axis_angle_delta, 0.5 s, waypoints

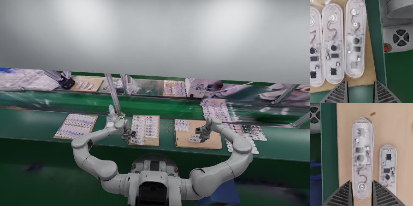R 475 -436 78, 0 -1 -100, 100 2 0, 34. L 434 275 32, 0 0 -100, -99 13 0, 44. Camera -99 -4 1255, 65 3 -76, 7 -100 2

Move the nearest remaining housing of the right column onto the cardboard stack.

right position: -0.1 -4.3 -1.1; rotation: -0.04 0.13 0.99 0.4; gripper: 2.4
left position: 0.0 0.0 0.0; rotation: -0.89 0.32 0.32 0.1; gripper: 4.5
